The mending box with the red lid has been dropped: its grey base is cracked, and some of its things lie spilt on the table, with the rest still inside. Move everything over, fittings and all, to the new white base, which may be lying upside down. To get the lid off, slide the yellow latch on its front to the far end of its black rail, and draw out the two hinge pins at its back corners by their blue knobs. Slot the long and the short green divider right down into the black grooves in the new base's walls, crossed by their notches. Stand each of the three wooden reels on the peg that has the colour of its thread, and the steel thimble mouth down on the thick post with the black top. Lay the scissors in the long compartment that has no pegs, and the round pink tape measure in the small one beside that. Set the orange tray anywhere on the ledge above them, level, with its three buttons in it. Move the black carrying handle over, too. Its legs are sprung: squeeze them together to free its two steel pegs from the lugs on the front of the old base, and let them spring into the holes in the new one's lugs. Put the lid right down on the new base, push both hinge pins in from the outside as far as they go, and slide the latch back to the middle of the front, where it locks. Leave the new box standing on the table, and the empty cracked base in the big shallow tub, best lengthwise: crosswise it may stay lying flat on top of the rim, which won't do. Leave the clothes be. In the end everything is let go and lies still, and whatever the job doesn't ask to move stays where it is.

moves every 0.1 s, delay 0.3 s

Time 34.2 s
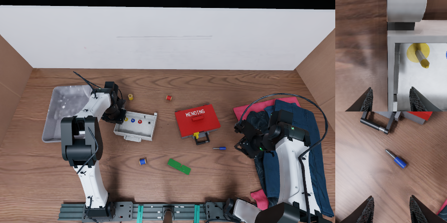C564 R576680300468592522576512564033 L442713336500600497598499479034

hold
L500499500500500500466
L500499501500500500466
L500499501500500500490
L500499502500500500494
L500499502501500500494
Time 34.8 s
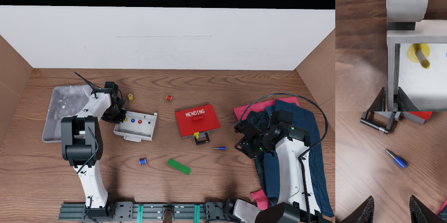C564 R576680300468592522576512564033 L442713336500600496598499479009

L500499502501500500494
L500489501502500500494
L500479500503500500494
L511471493503494500494
L523463485503487499494
L533465480505484499494
L538472477506482498494
L535480477505482497494
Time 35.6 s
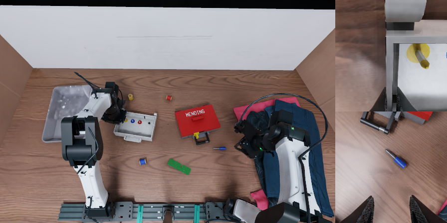C564 R576680300468592522576512564033 L443711333498600494599501483007

L528490482504483497494
L522495489505485497494
L518495492505487496494
L515493494505489496494
